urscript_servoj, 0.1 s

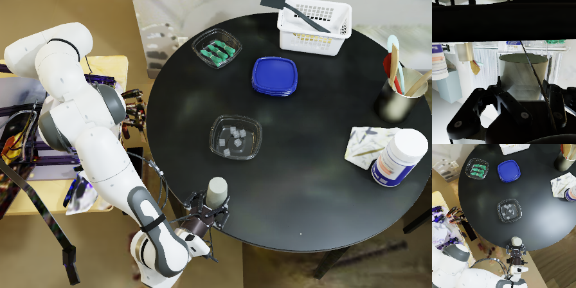R joints -63 68 2 -74 66 76 -143, 488 -365 69, 57 82 -3, -82 57 2, 66. Camera 464 -888 1241, 2 51 -86, 100 -4 -1
servoj([-1.1049, 1.1953, 0.0389, -1.2954, 1.1602, 1.3287, -2.4896])
rq_move(63)

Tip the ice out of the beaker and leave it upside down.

servoj([-1.1022, 1.2587, 0.0376, -1.2316, 1.1583, 1.3418, -2.5100])
rq_move(179)
